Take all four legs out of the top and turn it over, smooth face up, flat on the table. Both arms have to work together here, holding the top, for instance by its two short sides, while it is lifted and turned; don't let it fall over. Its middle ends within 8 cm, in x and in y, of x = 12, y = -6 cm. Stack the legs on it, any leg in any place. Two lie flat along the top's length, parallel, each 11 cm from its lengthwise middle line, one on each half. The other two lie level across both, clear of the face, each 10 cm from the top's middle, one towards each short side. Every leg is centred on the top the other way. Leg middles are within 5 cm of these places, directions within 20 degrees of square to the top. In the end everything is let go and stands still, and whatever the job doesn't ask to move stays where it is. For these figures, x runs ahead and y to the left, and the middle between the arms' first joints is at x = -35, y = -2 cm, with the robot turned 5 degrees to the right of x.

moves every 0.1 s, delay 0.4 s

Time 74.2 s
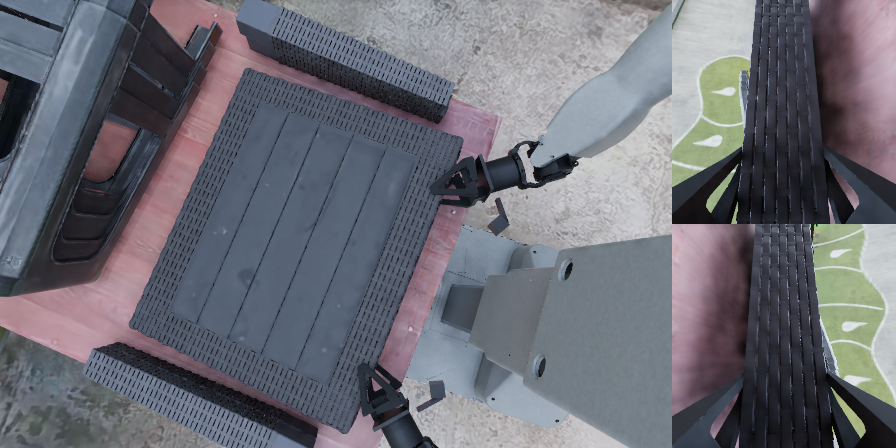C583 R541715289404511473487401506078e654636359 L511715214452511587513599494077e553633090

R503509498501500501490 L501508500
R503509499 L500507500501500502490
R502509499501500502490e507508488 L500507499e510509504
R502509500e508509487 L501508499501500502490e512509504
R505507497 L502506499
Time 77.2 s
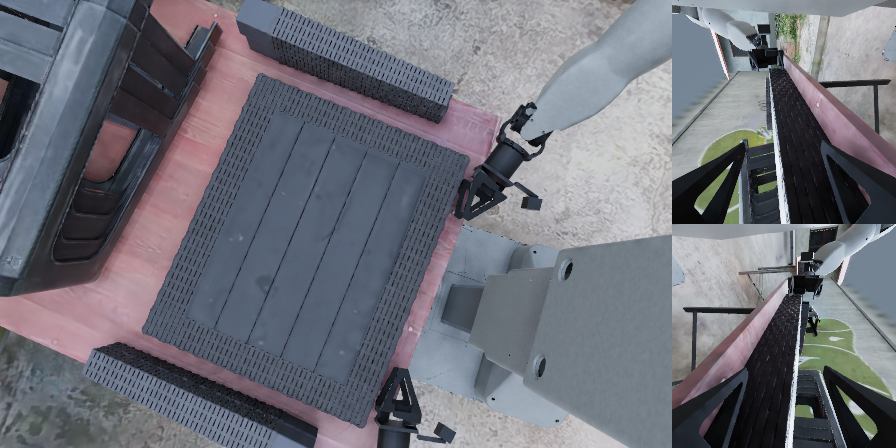C583 R560720280441519421487402486090e651630364 L530719209513516598500599484090e550630090

R497465506488513495500 L504468496502487486500
R493473512488514495500e509486503 L499476495502488486500
R489480517488514495500e508491501 L489484494502488487500
R484490524487514494500 L475492495502487488500
R481497528487513494500 L468497496503487488500
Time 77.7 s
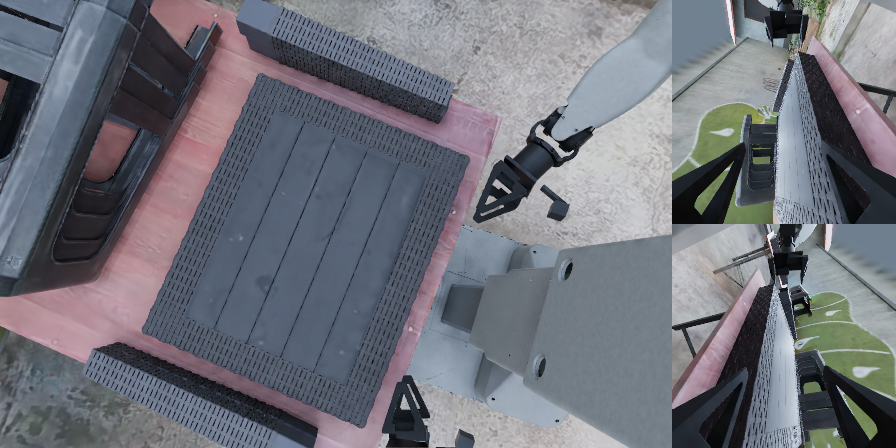C583 R560703280426510433474404514090e655621368 L528702209491509599527596494090e553619083

R478500531488514494500 L467500496503488487500
R476498533489514495500 L467500497503488487500
R475497532488514496500 L466500497503488488500
R475498531488514495500e504505496 L465499497503488488500
R475498532488514495500e504506495 L464499497503488488500
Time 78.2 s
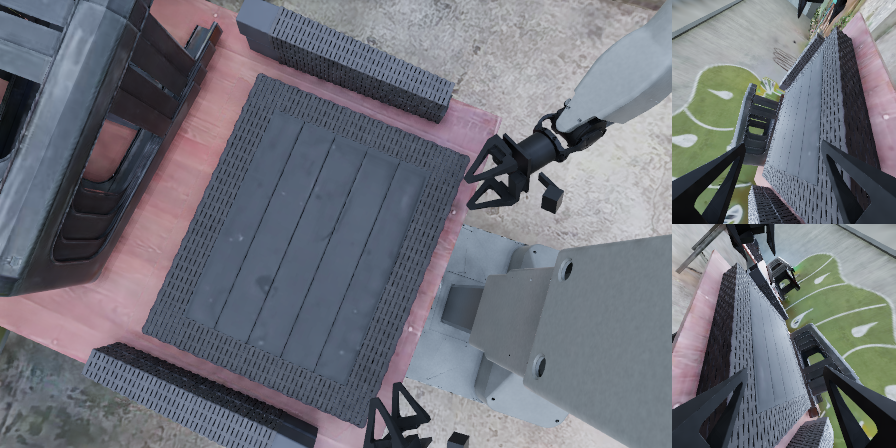C583 R552698290413508451469414541090e657618368 L516697205469509595550586509090e553614081

R478499530488515495500 L463498497503488488500
R481502527488514494500 L464498498504487488500e501507502
R479500528488514494500 L464498498504487489500e502508503
R476497530488514495500 L467500498503487488500
R474496532488514496500 L473506497502488486500
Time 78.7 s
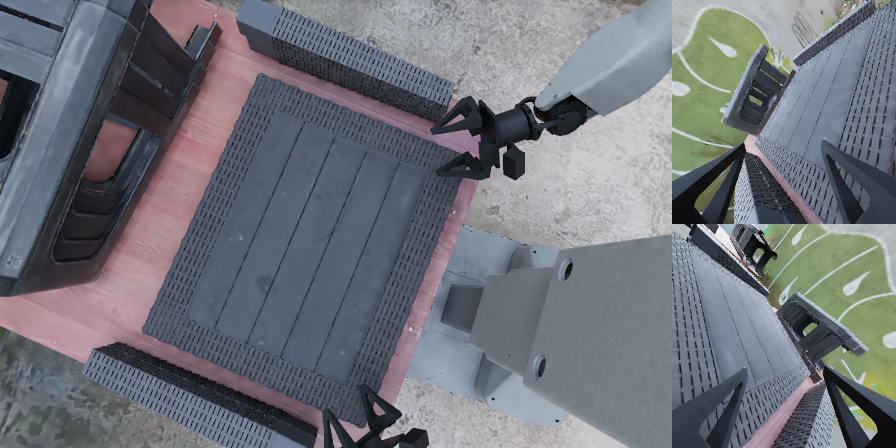C583 R539697307404509472475428565090e657619368 L499698202450514585566570527090e552615082

R474497531488514496500 L467500498503488487500
R473496532488515496500e499509496 L463496499504488488500
R474496532489514495500e498509496 L462495499504488489500
R477498531489515495500 L463497499503487489500
R479501530489514494500 L464498499503487488500
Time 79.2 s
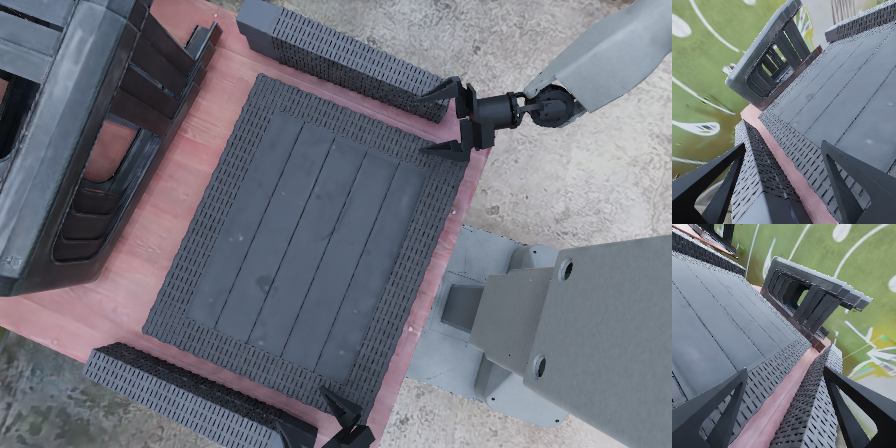C583 R531700321402519491483449584090e656620368 L481699199434524571571551549090e551618083

R477500529488514494500 L464497499504488488500
R474497531489515495500 L463496499504488489500
R472493534489515496500 L462497498503487488500e496517510
R473495533489514495500 L463497499503487488500e496520512
R475498532489514494500 L465499500504487488500
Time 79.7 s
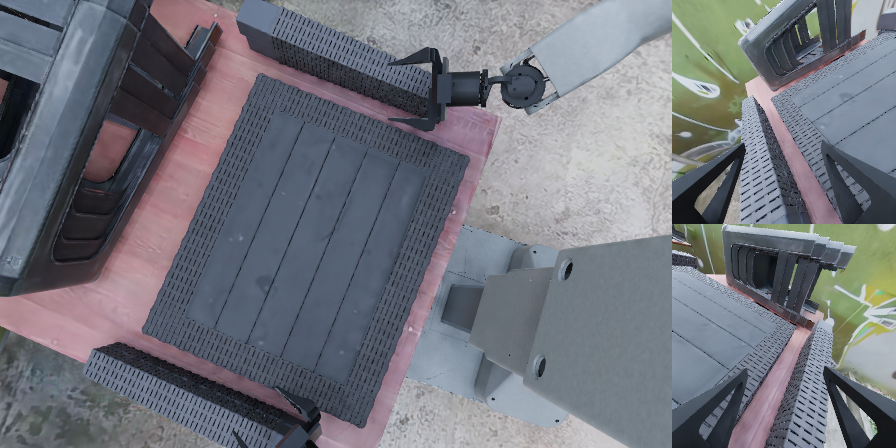C583 R520701335405531509499470595090e654624367 L462699198426536556566530569090e548623086

R475498532489515494500 L468503499503488487500
R475496531489514495500 L465499499503488488500
R483496520494509498500 L473493501502492495500
R486500518495508497500e492517492 L477497501501494495500
R487505519493509494500e491518491 L481505500501494491500
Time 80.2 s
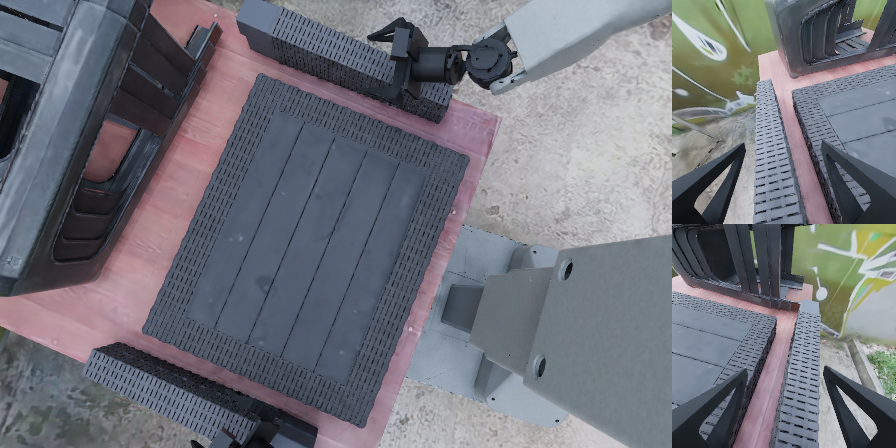C583 R508700349414545523520489597090e650629365 L446700195425553540553510584090e545630091

R489508515493508494500 L482505500501494492500
R490505511496505496500 L486504502500496495500
R494506508498504496500 L491506502498498495500
R496507507499503495500 L495508502498499495500
R497507505499502496500 L495506501499500497500
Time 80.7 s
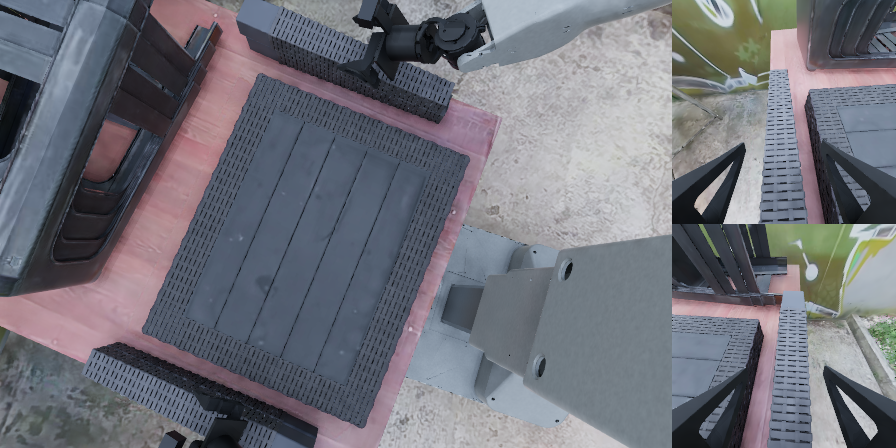C583 R502703357422556527533500595090e646636363 L434702193429563531541501591090e542636097

R496504505499502497500 L496506501499500497500
R497505505498502497500 L497506501498500497500e499508507
R497506504498502497500 L497505502499500497500e499508507
R498506504499502496500 L498506503499500498500
R498503503 L498504501
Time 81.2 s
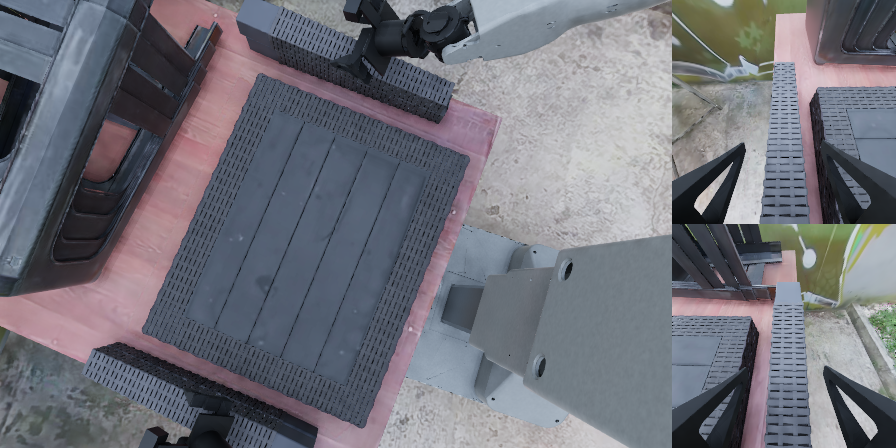C583 R500705360426562528535500594090e643639361 L432705193433569528538500592090e540640101

R498500503 L499501501
R498499503 L498498502
R499499503 L498498501
R499499503 L498498501
R499500503 L498498501
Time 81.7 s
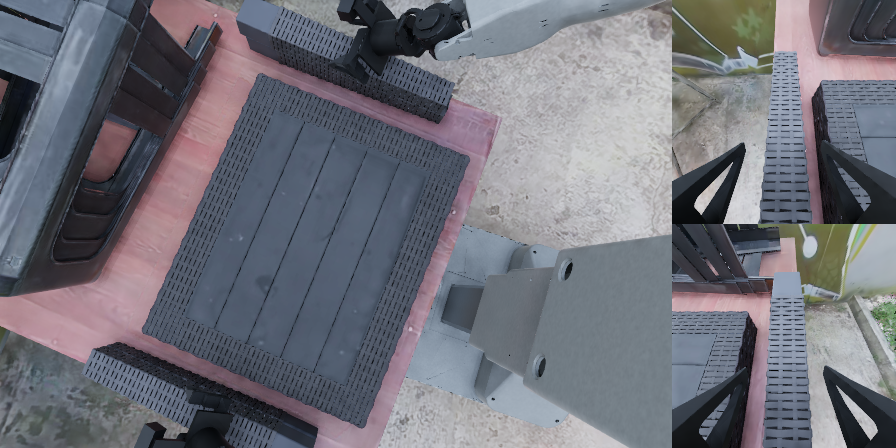C583 R500707360429565526536501593090e641640361 L432708193436572526538500593090e539642103

R499500502 L499499501
hold
hold
hold
hold
hold
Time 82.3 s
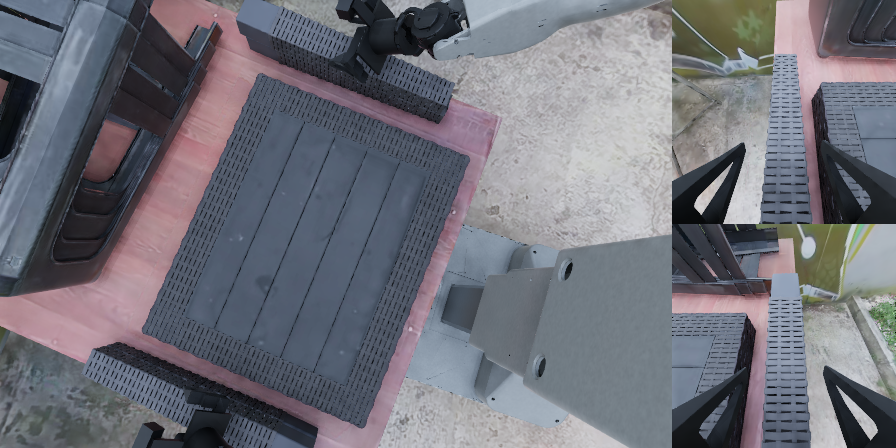C583 R499707361430565528537501593090e641641361 L431707194436572526538500592090e539642103

R499507500500500500488 L500507501501500499488
R498513501500500500488 L501514501501500499488
R498514501500500500495 L501516501500500500494
R498510500 L502513502
R497506501 L501509502
R497505501 L500508501
R497505501 L500508501501500499500
R498505500 L501508501
R498505500 L500506501
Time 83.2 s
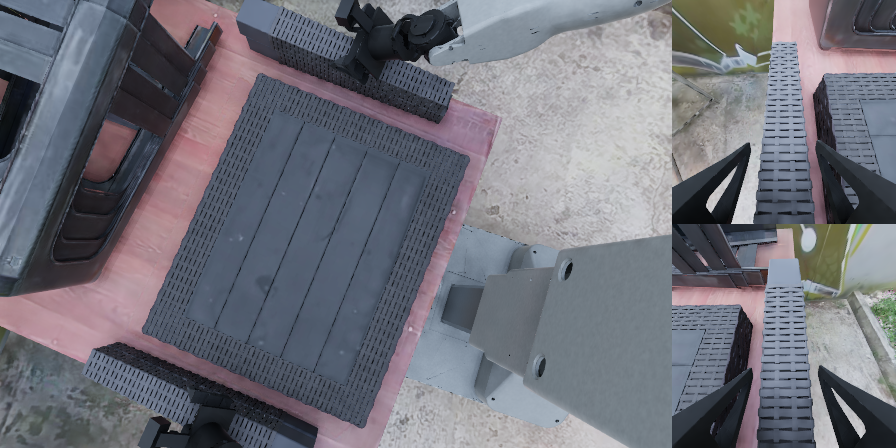C583 R499713361431567527537501593078e640643359 L431713194436572527539500592077e539644105

R498503500 L500504501
L500502501
R498499500
R498498501
R499498501
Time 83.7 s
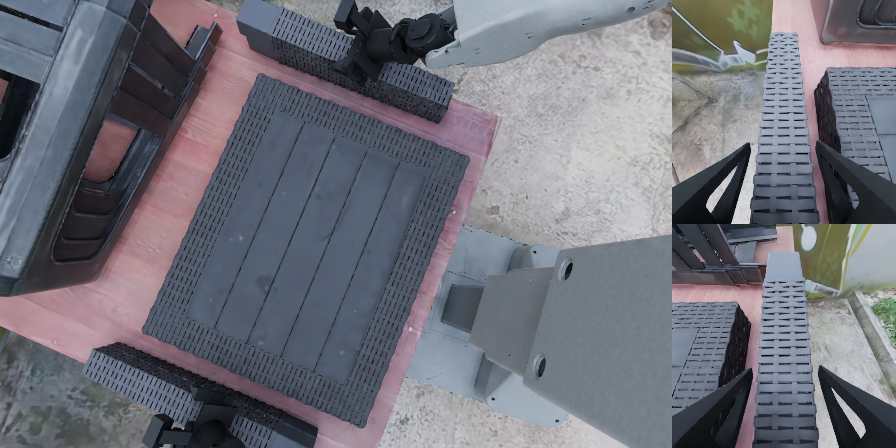C583 R499716361431567528538501593078e639645358 L432717194437573527539499592077e540645106

hold
hold
R500500500500500500463 L500500500500500500463
R500500500500500500463 L500500500500500500462
R500500500500500500477 L500500500500500500477
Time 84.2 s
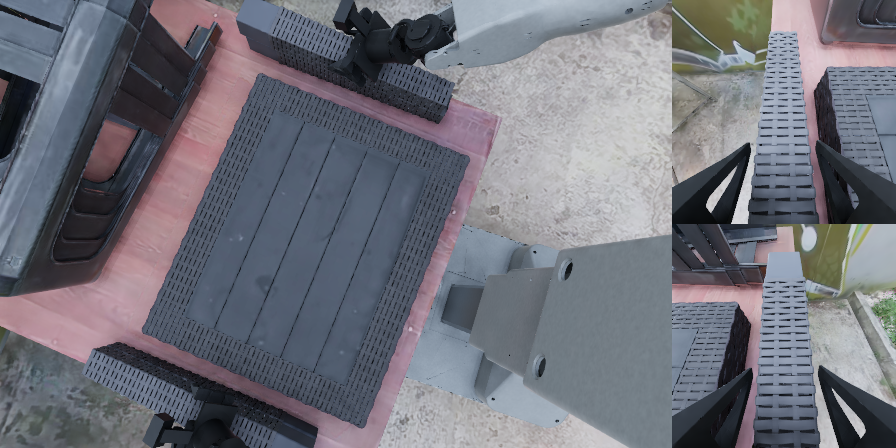C583 R498716361430566528537501593078e639645358 L432717194437573527539499592077e540646106

R500500500500500500484 L500500500500500500485
R500491500500500500484 L500490500500500501485
R501482500499500499484 L500479500500500501485
R501473500498500496490 L501465500501500503490
R498461503499500495490 L498454497501500506490
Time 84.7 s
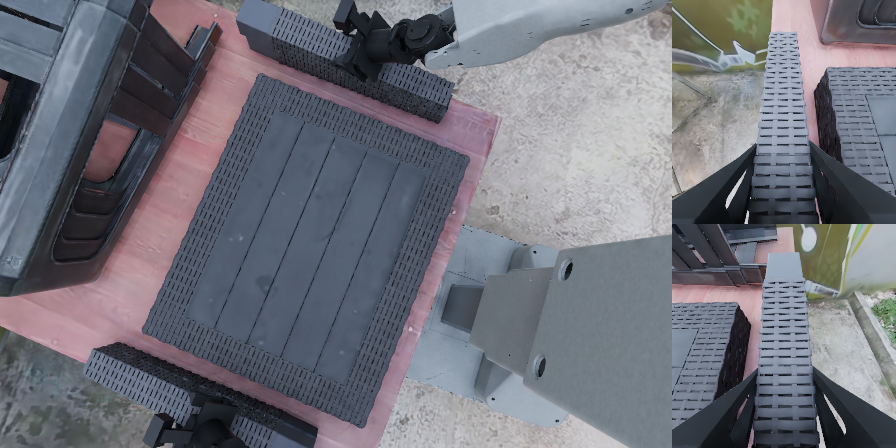C583 R498716361430566528537501593057e639644359 L432717194437573527539499592056e540644105

R497471504 L497469496500500505490
R495484503 L499490497
R498496502
hold
hold
R499498500
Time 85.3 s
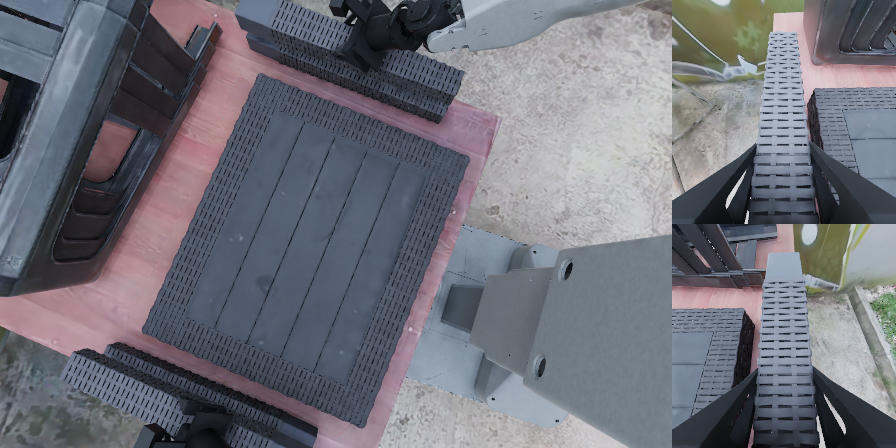C583 R499705361435571526537500593057e639640362 L431703194433569528539500592056e539640101

R499498500
R499498500 L500498500
L499498500
hold
hold
hold
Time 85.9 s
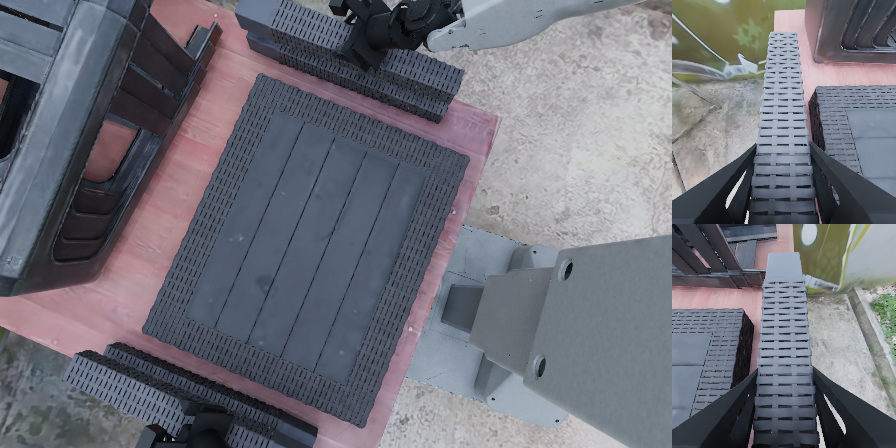C583 R499706361435571526537500593057e639640362 L432704194434569528539500592056e540640101

R493499488500493500490 L513500508500507500490
R488499476500486500490 L525499517500514500490
R489497481500488500490 L522500514500512499490
R490497483500489500490 L522501511498511499490
R489500477501485500490 L526500516498515500490
R489498483501489500490 L522499513500512500490
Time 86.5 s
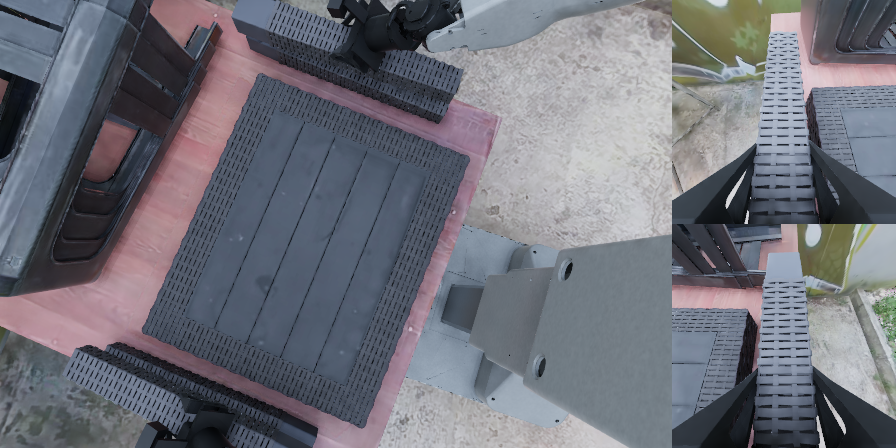C583 R496706356432571519529501596057e637640362 L436702199436568535547499588056e540639101

R489496484501489500490 L520498514500512500490
R487497478501485501490 L523497517499515501490
R489498481500488501490e491504499 L519497513499512500490
R489499482500489500490e490505498 L520497514500511500490
R488501477501486499490 L523497517500514501490e500498499
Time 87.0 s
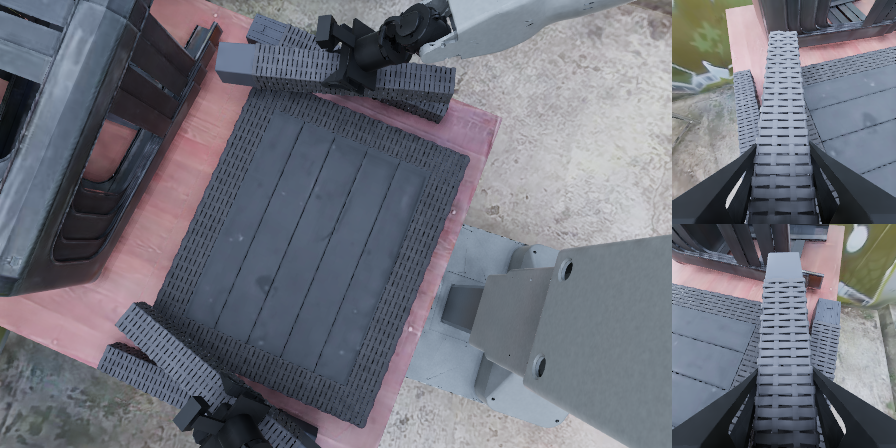C583 R492705346430571505508501600057e633640364 L447704205445569546565500576056e540635097

R489498480500489500490 L519497514500512500490
R486495480500489501490 L521499515500512500490
R486498475500486500490 L527501518499515500490
R488497481500489501490 L522499515500512500490
R487497479500489501490 L519496516500511500490
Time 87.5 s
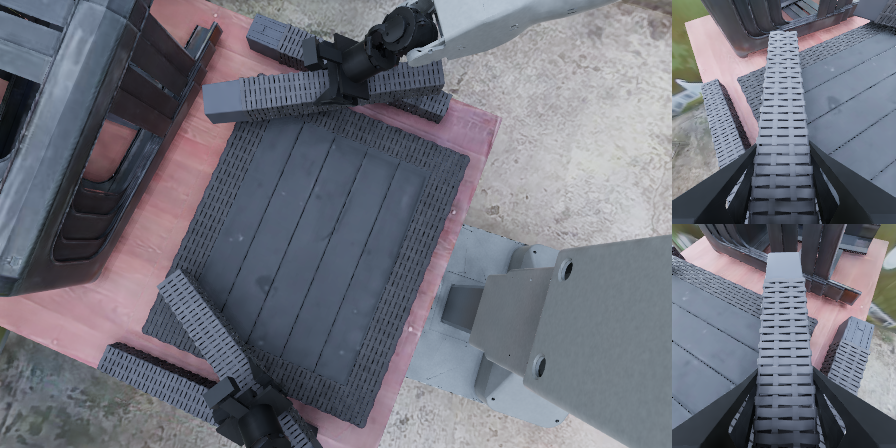C583 R487705334431571488484501599057e628641364 L459702214458569558581500559056e540633096

R486499476500485501490 L521496519499515501490
R487497482500489500490 L517496517500512500490
R486496481500490501490 L517497518500511500490
R487499473500485500490 L521498522500514501490
R487498480500489501490 L517498519500512500490
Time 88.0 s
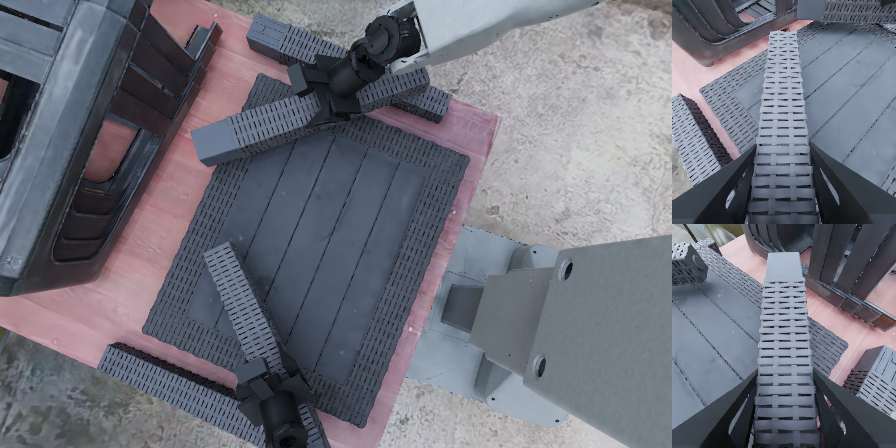C583 R482704323435570471461501592057e620642364 L471703222473570566593501538056e538633096

R484495480500489502490e480508494 L518497521501512500490
R485498474500485501490 L521497524500515500490
R488500478499489500490 L516497519500511500490e495510510
R485497478499489501490 L516496522501511501490e495512512
R488500473500485500490 L523499524501515500490
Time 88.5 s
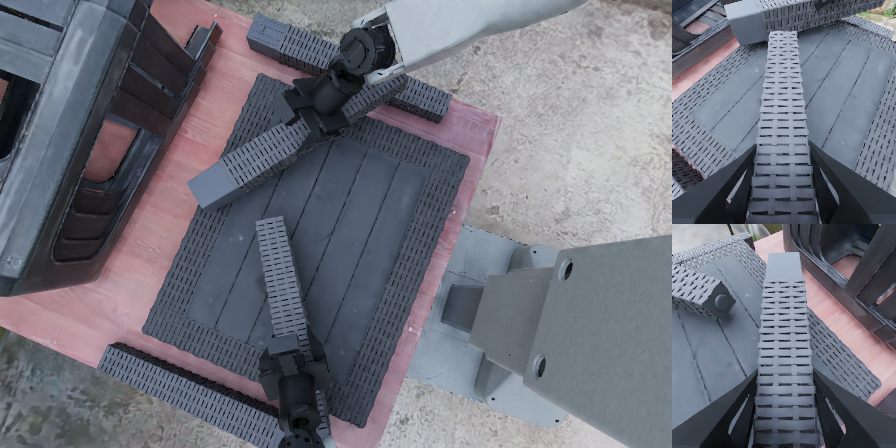C583 R477704312442570458442500581057e610643363 L481703230487571570598500517056e535634099

R486496482500489501490 L521500519500512499490
R484495477499489501490 L516497522501511500490
R485497472499485501490 L519496523500515501490
R486497480500489501490 L515496519500512500490
R485496476499491501490 L516496523501509500490
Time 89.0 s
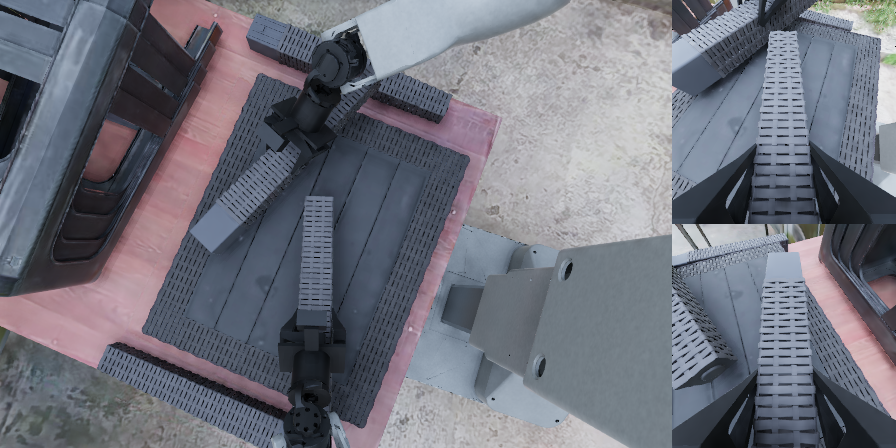C583 R472705301453571447425501566057e599645361 L493704240505571570600499494056e532638105

R488500470500488500490 L521498525501511500490
R487499476500490500490 L520499522500510500490
R483498471499493501490 L521499525501508500490
R485500471499494501490 L519502524501506500490
R488504472500495500490e480510481 L518503522500505500490e500516518
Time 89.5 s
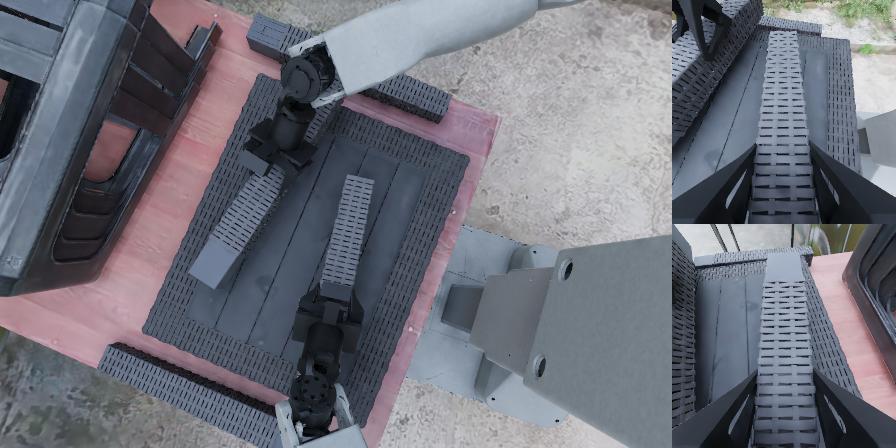C583 R467705289466570437412501548057e588646356 L501703249518572568596501474056e528643112

R492503480499497500490e487509485 L514502516500503499490e502512513
R497509485 L510507510
R499513492499499499490 L506512505
R500515494 L505515502499501500490
R500515496 L506513502
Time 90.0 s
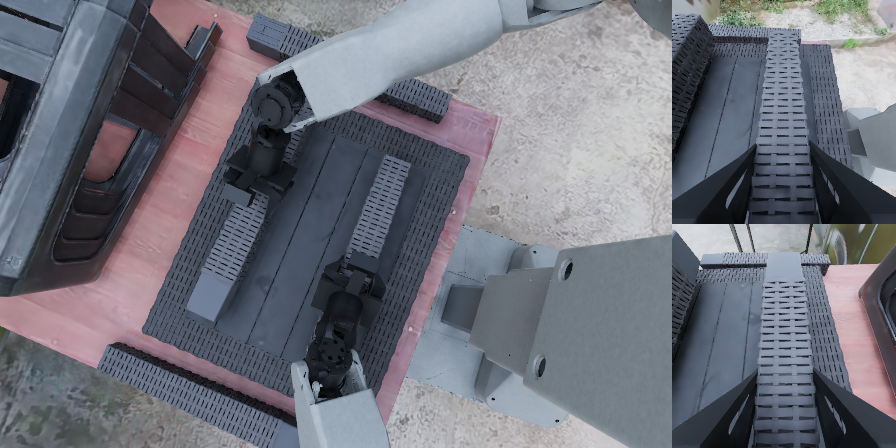C583 R460705278471570435408499540057e578648350 L510704260525571566593501463056e525648119

R501512494 L506509504
R501508492 L507506505
R501508492499499499490 L505508503
R501510493 L505509502
R501510495 L505508502
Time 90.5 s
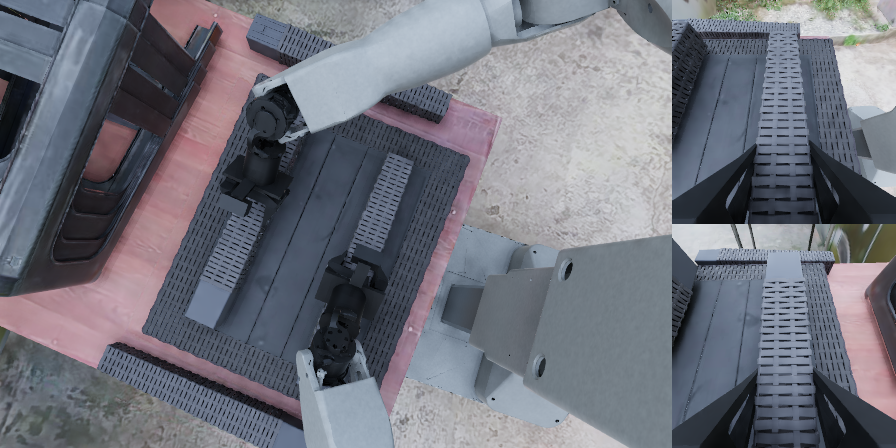C583 R459710277471570435408499539057e576650347 L511709261525571565593501463056e526650122

R502508496 L505505502
R503506497 L504503501
R503504497 L503503500
R502504498 L503503500
R501503498 L503502500
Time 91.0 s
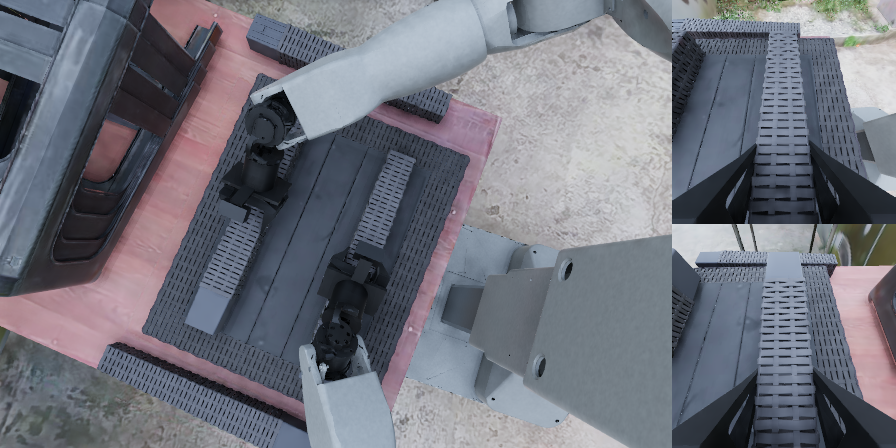C583 R458711274471569433408499539057e575651345 L511711262525571566593501463056e526652123

R501502498 L503502500
R501502499 L502502500
L501501500
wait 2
R501501500500499500522 L501501500500501500523
R501501500501499500522 L500500500500501500523
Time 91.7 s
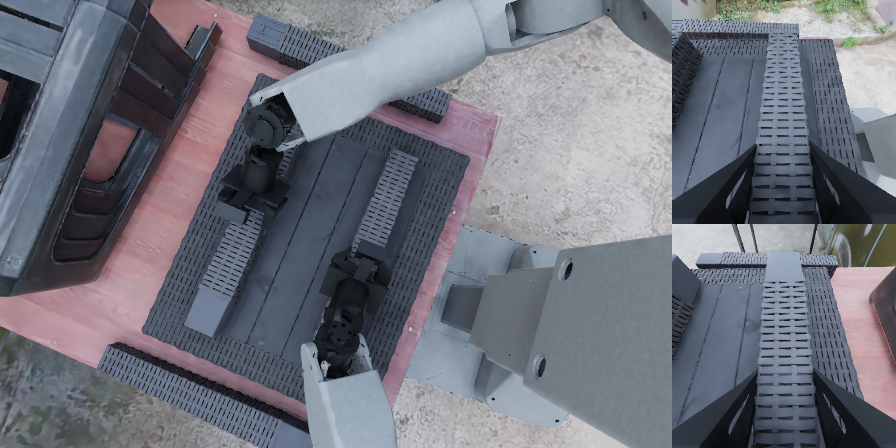C583 R458711274472569433408499538057e574652345 L512711262526571566593501463056e526652123

R500501501501500500517 L500500500500500500518
hold
hold
hold
hold
R500487502 L498487499
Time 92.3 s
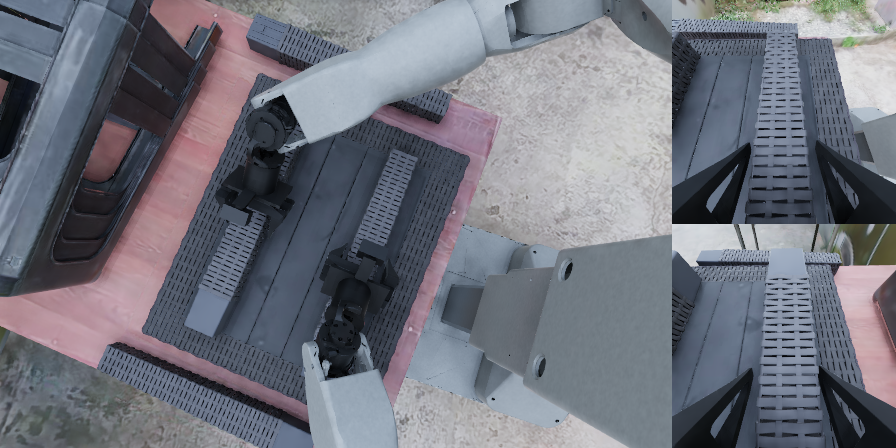C583 R459712273472569433407499538077e575651345 L513712262526571566593501462077e526652123

R501474503500501500500 L497474498500499500500
R505472512499506501500 L488472492502494500500
R505475524499511502500 L476479484502489501500
R511491534499514502500 L471493476501486501500
R519506533499514500500 L476505472500486500500
R522515526499511498500 L484508477500489499500
R520511524499511499500 L482506478500488499500
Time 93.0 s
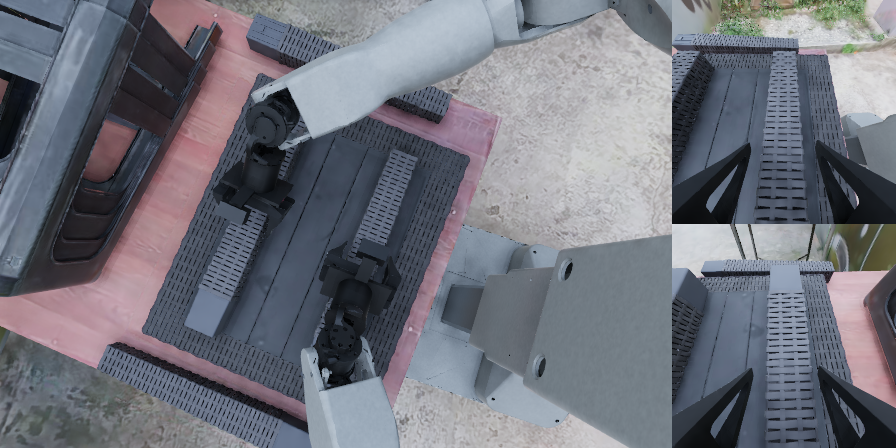C583 R458700276465567435411496545077e579650348 L507700262520568570595503470077e527650120

R515504527499514501500 L474502478501486501500
R512500524499512501500e531505503 L477503479501488501500
R515504527499512500500e532504502 L480505477501488500500e517498487
R517507527498514501500 L476504477502486499500e518499488
R518508524499512500500 L481506480501488499500
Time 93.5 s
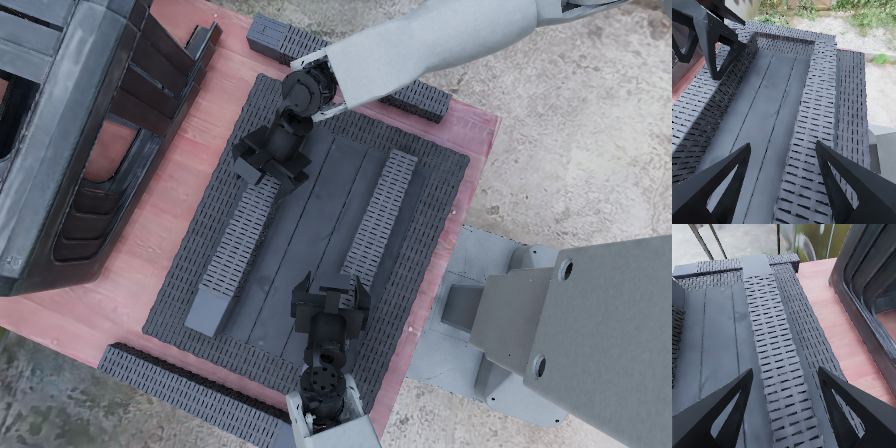C583 R463702291449566444424496565077e594650354 L494701250502567574600505494077e533646111

R519508524499511499500 L483507479501489499500
R516504527498513501500 L476505477501486500500
R513503525498512501500 L477504479501487501500
R516507526499512500500 L479505479501488500500
R516505527499514501500 L477504478502487500500
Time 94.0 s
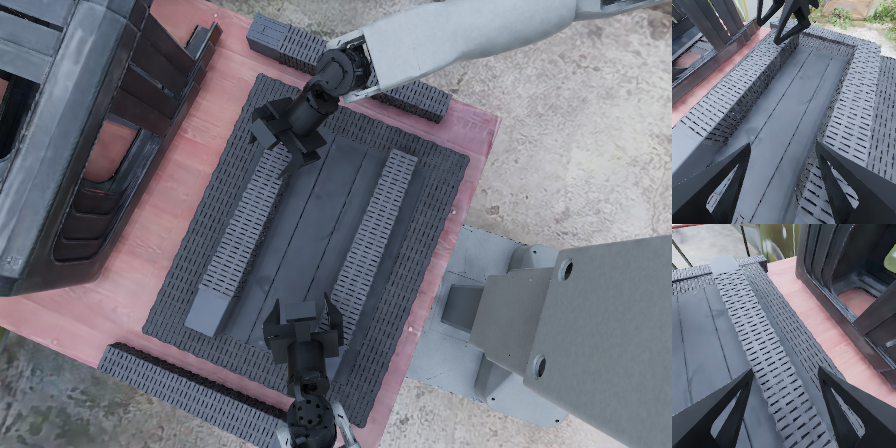C583 R469703305437564457440495580077e607652355 L483701241486565575599504515077e539644106

R516504522499511501500 L478504479501488500500
R516505523499511500500 L478505478501488500500
R515504527498514501500e525504493 L475504478502486500500
R513503524498512501500e522505492 L479504480501488500500
R516508521498512501500 L480505481501488500500e512508501
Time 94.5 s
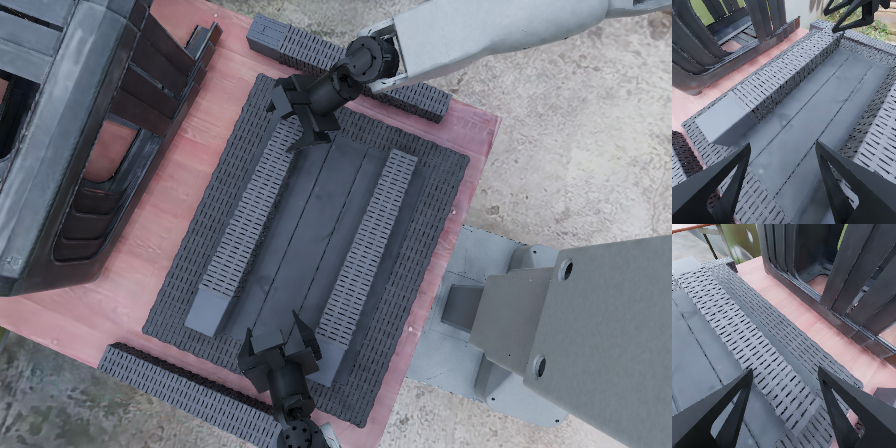C583 R473703317427561471459495591077e618652355 L470702232469562572593505536077e543644103

R516507521498513501500 L476504479502486500500e513510503
R515507516498511501500 L480505482502488500500
R514505520498511501500 L482507482502488499500
R513502525498514502500 L476504479502486500500
R511501522498512502500 L477502482502488501500
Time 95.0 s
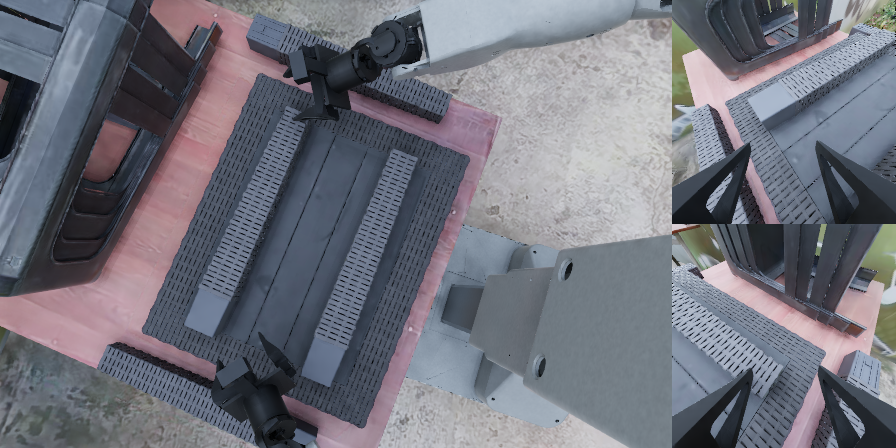C583 R478703332420558488481495598077e628652354 L456701221452560564582506557077e547644101

R513506519498512501500 L478503483502488500500
R513504523498514502500 L475504480502486500500
R513506519497511501500 L478503482502488500500
R513505520497511501500e512510484 L479503482502488500500
R513503526498514502500e511512481 L475504479502486500500e507516515
